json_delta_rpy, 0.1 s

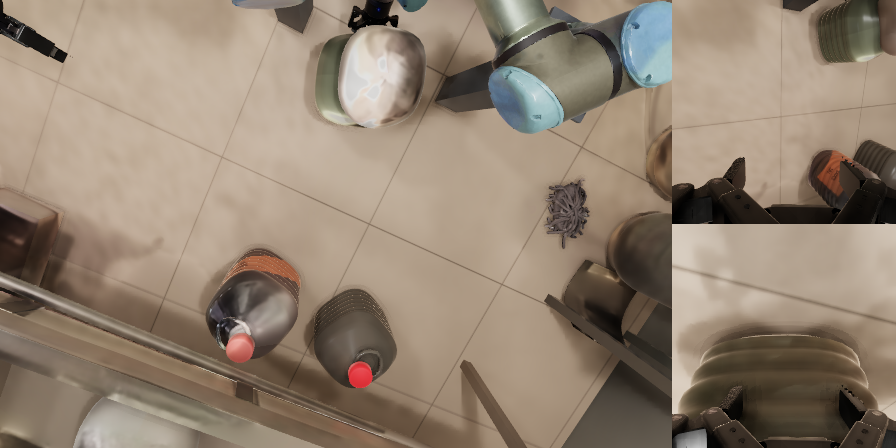R 6 49 112, -58 -15 -80, 25 -97 -1, 87. L -402 621 637, -18 -41 -89, 1 -91 42, 87. Camera -314 85 1531, -18 -14 -97, 43 -90 5

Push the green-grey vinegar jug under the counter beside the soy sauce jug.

{"right": {"position": {"x": -5.4, "y": -0.4, "z": 0.7}, "rotation": {"roll": -0.3, "pitch": 0.5, "yaw": 0.5}}}
